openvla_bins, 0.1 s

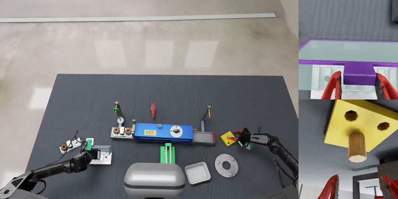R 514 220 1213, -42 7 90, -63 69 -35, 42. L -321 301 1151, 2 -1 100, 100 1 -2, 30. Camera 1261, -2 -48 -88

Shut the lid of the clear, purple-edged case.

128 128 128 128 128 128 120 128 131 127 131 129 128 80
